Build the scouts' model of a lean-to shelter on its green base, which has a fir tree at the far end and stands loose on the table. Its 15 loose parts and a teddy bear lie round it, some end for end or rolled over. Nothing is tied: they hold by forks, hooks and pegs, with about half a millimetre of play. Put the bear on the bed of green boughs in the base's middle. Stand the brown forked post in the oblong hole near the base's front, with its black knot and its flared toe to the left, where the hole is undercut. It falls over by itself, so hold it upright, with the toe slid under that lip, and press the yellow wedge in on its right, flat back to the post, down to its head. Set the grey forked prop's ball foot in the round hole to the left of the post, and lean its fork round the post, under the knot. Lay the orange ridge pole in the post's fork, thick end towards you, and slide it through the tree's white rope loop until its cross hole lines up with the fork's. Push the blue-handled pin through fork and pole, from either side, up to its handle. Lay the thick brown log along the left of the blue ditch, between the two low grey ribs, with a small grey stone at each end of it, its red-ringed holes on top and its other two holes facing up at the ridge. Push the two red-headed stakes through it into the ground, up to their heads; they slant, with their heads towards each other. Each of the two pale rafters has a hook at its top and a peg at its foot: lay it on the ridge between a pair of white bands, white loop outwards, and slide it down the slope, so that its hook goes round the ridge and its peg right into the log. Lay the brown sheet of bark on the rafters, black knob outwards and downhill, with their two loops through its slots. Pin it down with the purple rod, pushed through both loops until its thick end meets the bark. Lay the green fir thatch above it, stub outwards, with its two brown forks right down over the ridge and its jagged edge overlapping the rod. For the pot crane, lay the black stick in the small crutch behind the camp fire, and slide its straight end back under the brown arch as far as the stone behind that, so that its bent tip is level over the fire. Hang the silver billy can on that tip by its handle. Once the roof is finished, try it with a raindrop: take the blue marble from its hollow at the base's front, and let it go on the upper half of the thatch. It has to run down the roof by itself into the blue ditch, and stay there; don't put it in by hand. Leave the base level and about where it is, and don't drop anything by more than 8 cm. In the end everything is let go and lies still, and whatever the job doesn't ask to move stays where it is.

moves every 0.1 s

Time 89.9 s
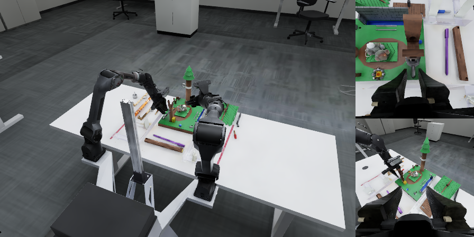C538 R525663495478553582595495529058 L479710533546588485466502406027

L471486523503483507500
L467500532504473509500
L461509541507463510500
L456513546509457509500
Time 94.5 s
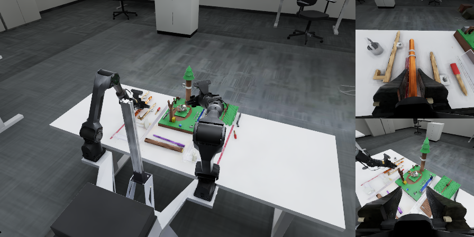C538 R525663495478553582595495529058 L441729574527564572593501464024

L501501500500500499477
L500500500500500500477
L500500500500500500486
L501500499500500500486
L500500499500500500486
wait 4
L499489500
L498477500
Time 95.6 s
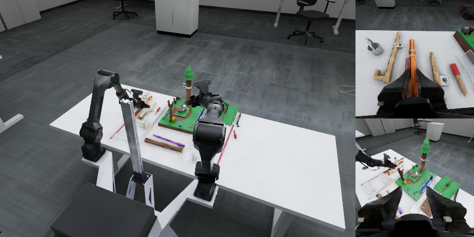C538 R525663495478553582595495529058 L441728574527564572593501464015

L504454496499500501490
L511436491
L520426481497503500490
L529423474496505499490
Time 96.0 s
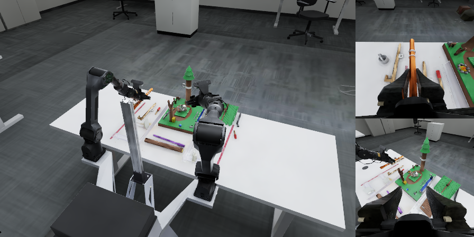C538 R525663495478553582595495529058 L445708571528565571593501463015

L540430465493508497490
L548438460492511498490
L557447456491512499490
L561452454490511501490
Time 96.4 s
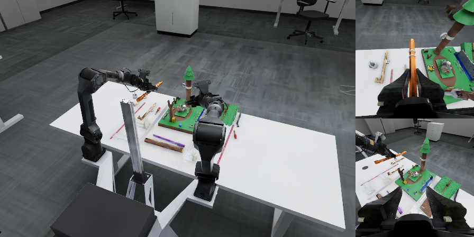C538 R525663495478553582595495529058 L462688559538569562588494453015

L559456460494504503490
L555458466498498506490
L549472481503490505490
L545487493507485504490
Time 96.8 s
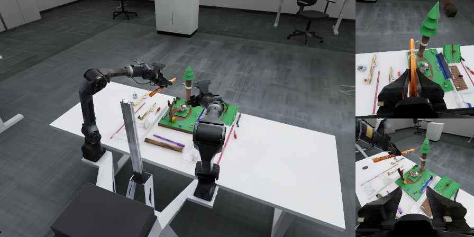C538 R525663495478553582595495529058 L483676548535571561588497453015

L540512503508485502490
L538526507508488500490
L529526507507492499490
L521520505506495499490
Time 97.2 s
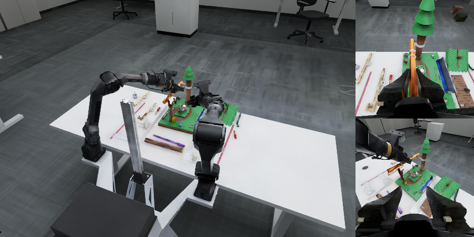C538 R525663495478553582595495529058 L495685548527567569593500463015

L511506504504497499490
L505497504503499499490
L501493504
L500493503
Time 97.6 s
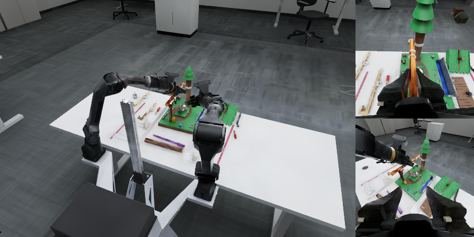C538 R525663495478553582595495529058 L498688549527566570593500464015

L499493504
L499493504
L499494503
L499495502
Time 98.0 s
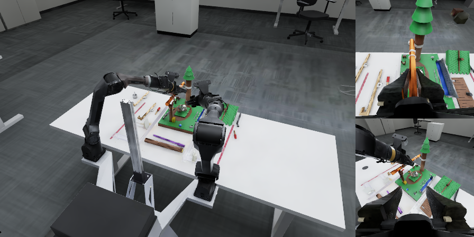C538 R525663495478553582595495529058 L498687549527565571593500464015

L499497501
L499498501
L499498500
hold
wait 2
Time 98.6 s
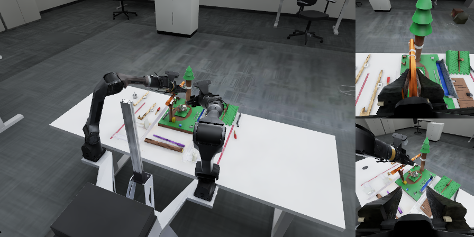C538 R525663495478553582595495529058 L498686549527565571593501464015

hold
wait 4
L499503500
L499505500501500500490
L499505500
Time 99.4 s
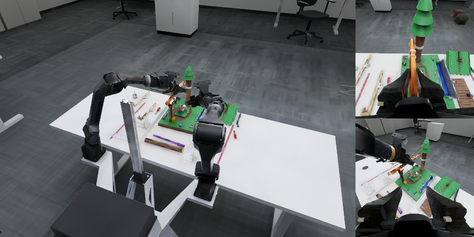C538 R525663495478553582595495529058 L497686550527564572593501465015

L499505500
L500508499
L501512498
L501515498
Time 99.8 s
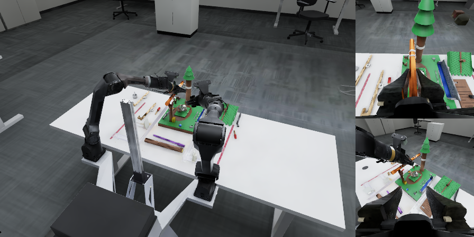C538 R525663495478553582595495529058 L497686550526564573594501465015

L501517498
L502515498
L502516498
L502517498
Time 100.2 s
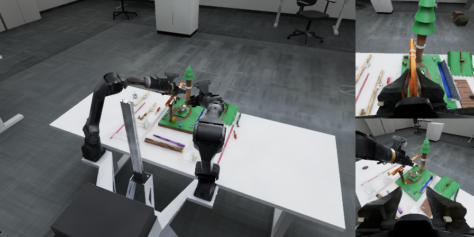C538 R525663495478553582595495529058 L497688550527563573594500465015

L502517498
L501518498
L501519498
L501518497
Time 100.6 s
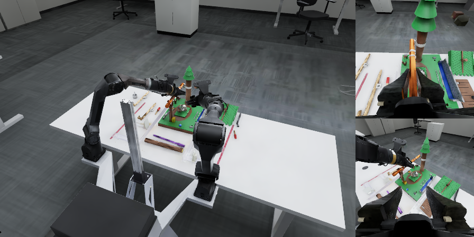C538 R525663495478553582595495529058 L497690550527563573594500465015

L501515498
L501513498
L501512497
L501512497
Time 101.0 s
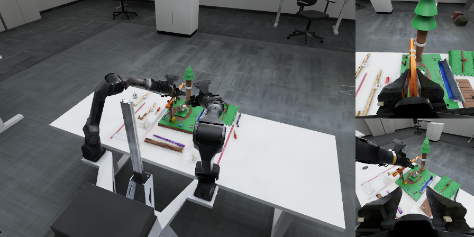C538 R525663495478553582595495529058 L497691550527563573594500465015

L501511497
L500510498
L500506498
L501502499
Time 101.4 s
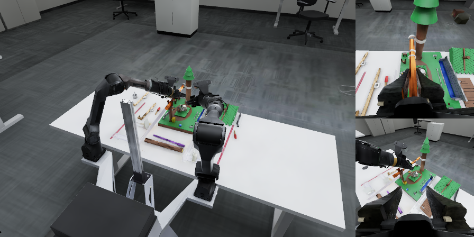C538 R525663495478553582595495529058 L497694550527564572593501464015

hold
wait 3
L501499504
L502499508
L502499508
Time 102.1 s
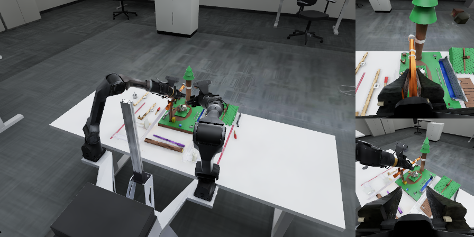C538 R525663495478553582595495529058 L498694550527564572593501464016

L502499508
L502499510
L502499510
L502499510
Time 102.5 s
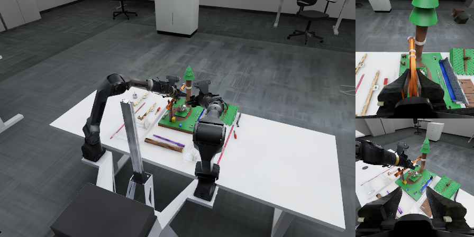C538 R525663495478553582595495529058 L499694552527564572593501464016

L503499510
L503499509
L502499507
L501499505
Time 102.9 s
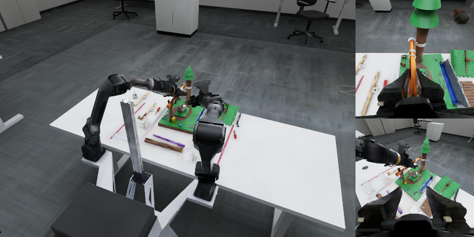C538 R525663495478553582595495529058 L499694554527564572593501464016

L501499503
L501499503
L500499503
L500499503
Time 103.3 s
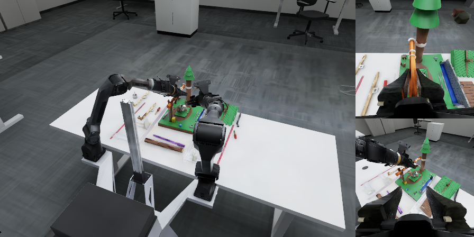C538 R525663495478553582595495529058 L499694554527564572593501464016

L500499502
hold
hold
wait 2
R496511498494500503500 L500499500500499500514
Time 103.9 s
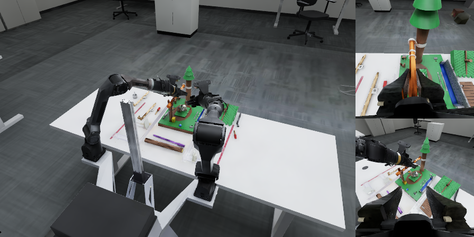C538 R525663495478553582596495529058 L499694555527564572593501464016

R492523495488500505500
R488547488476502508495 L499499500500499500515
R484567481466503511495 L498501499500500500505
R488578472458507510491 L495495490
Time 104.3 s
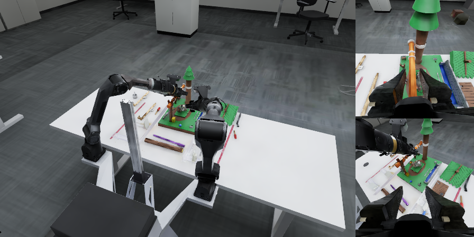C538 R523676491476569568597511523053 L500694555528564572593501464032

R491581465455510507493 L492489481
R500577459455515502490 L485479475498500501500
R507574455456518497493 L479472473498499503500
R517564454460521492491 L460470480493501508505
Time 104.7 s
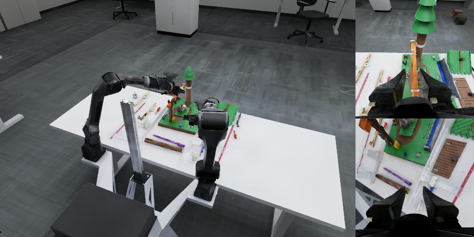C538 R523700479482593531598520497041 L495686549527565571593501464033

R523557454463522487494 L444472486488503512505
R528544461471521485493 L441472481485511512507
R530535468478520485500 L443473475483516511505
R520529480486512489500 L459477463484525506507
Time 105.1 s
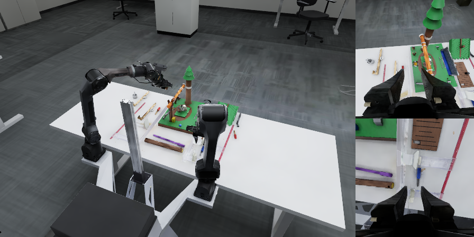C538 R531713468499600504595502470033 L477675543526578557588505453042

R509528488492505493500 L471480455486531501505
R501522494496499496500 L483486451491535494507
R497515499499497498500 L491490451496536489505
R498508500499497499500 L494491457503532485507
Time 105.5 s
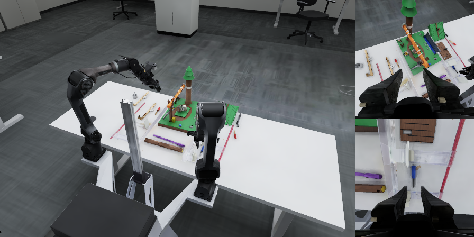C538 R532719465503600500594497467033 L469670528548581534565494424050

R499505500 L497488465509528481505
R500504499 L493486478516520480507
R500503499 L490486487520514480505
R500503499 L488489496519506484500
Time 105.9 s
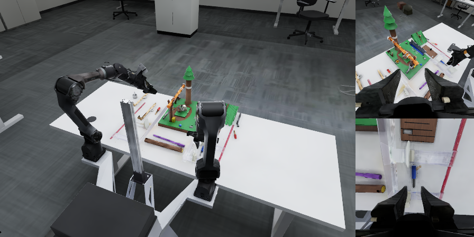C538 R532720465503600499595497468033 L466666521571563531543495410058

R499503499 L489491501516502488500
R500502499 L493494502509499493500
L496497501504499496500
hold
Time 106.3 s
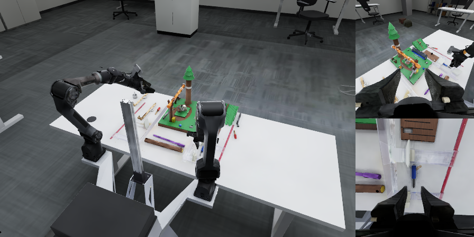C538 R532720465504600499595496468033 L464664521576554536542502409058

hold
hold
hold
hold
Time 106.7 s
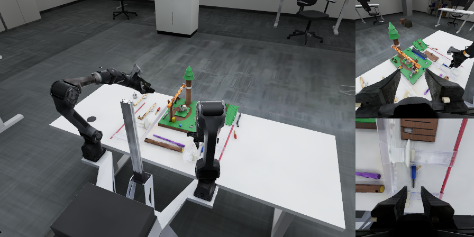C538 R532720465504600499595496469033 L464664521577553536542501409058

hold
hold
hold
R499509500
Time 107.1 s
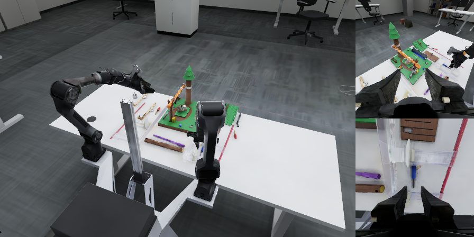C538 R532720465504600499595496469033 L464665521577553537543501410058

R499516501500501500500
R499519501
R500516501501503500500
R500512501
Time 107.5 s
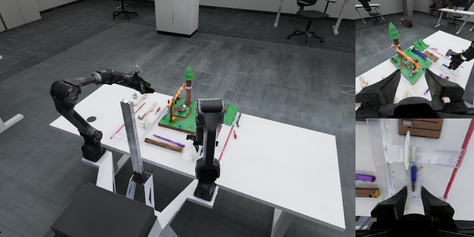C538 R531726465504600498595496469033 L464665521577553537543501410058

R500510501
R500509501
R499509501
R499507501
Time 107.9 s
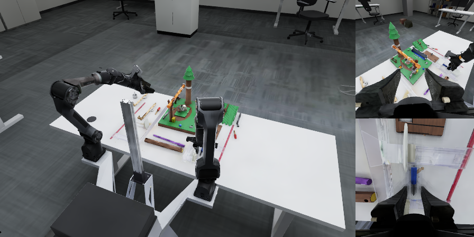C538 R531729465504600499595496469033 L464665521577553537543501410058

R500506501
R500506501
R500504500500501500480
R500502500500501500480
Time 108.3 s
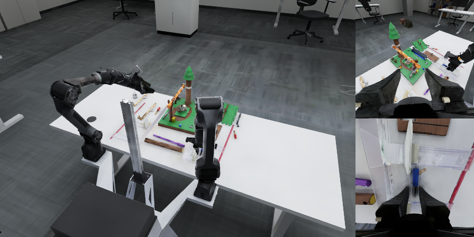C538 R531730466504600500595496469019 L464665521577553537543501410058

R501502499499502500490
R501502498
R502502497
R502502498
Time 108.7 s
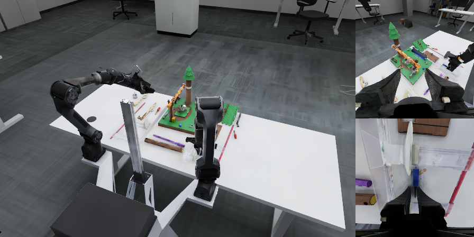C538 R531730466504600500595496469014 L464665521577553537543501410058

R501502498499501500487
R501502498499501500487
R501502497
R501502497
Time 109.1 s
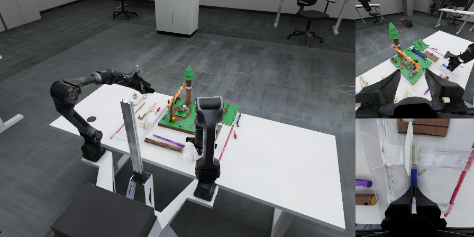C538 R531730466504600500595496468005 L464665521577553537543501410058

R501502498
R501501498
R501501498
R501501498
R501501498
R501502498
R501501498
R501501498
R501502498
R501501498
R501501498
R501502498
R501502498
R501501498
R501490498 L495509506498495503500
R501479498 L490517512497490505500
R495458493502495503496 L477531527495478507500
R488439492507490507496 L466542538495469509500
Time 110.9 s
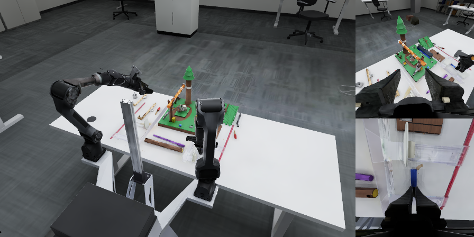C538 R531724464503600499595496470005 L459670526568557546556500417058

R477434493512482511496 L462540547499464505492
R468437494515477514496 L462532550504462501492
R461444511519471514496 L476515542510470492491
R457448528523468514496 L489502532512478488495
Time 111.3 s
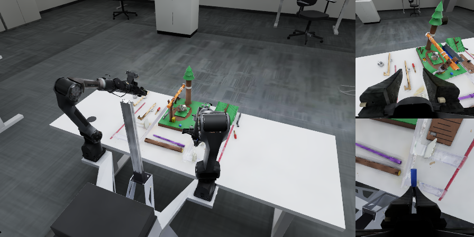C538 R522707463488599511599512495005 L448680540544555570584502446048

R468462526518477510496 L500496520511489488500
R467460534522477509496 L517490506510499481495
R464455542526475509496 L533487495510507474495
R458446556534470509496 L549486477505516467494
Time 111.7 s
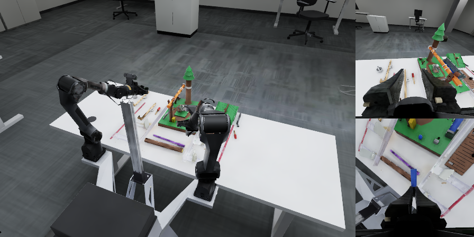C538 R512697474473593526594521526005 L453677543550537578586489450041

R456441564538470508496 L557487462500523464500
R456447571539473506496 L556491447492529466494
R456452575539476504496 L552495439487532470500
R461467571533482502496 L542499439484530476500
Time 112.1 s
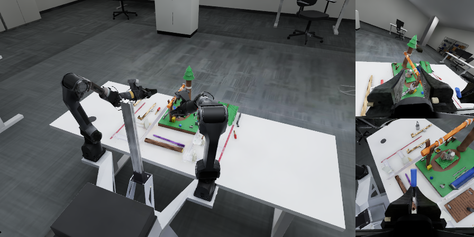C538 R498685496456576547580511558005 L469674528579518559560457432035

R466478565528487500496 L534501442483528481500
R475486549521492499496 L523502454486521488500
R482489537516495499496 L517503463489517492500
R488487521511498500496 L511504477493511496500
